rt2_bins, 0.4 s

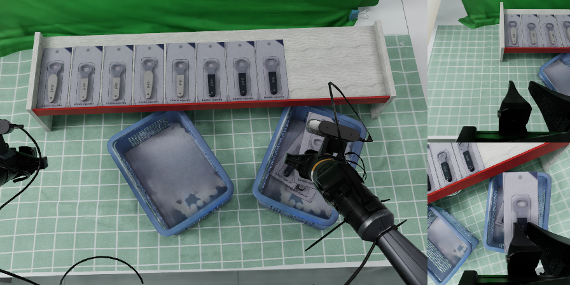R 306 -205 149, 43 -5 -90, -29 -95 -8, 20. L 321 387 198, 55 -1 -83, 0 -100 1, 33. Camera 28 11 1024, 35 -1 -94, -2 -100 0

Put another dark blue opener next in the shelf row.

0 128 128 128 128 127 129 220 128 128 128 128 128 128 168
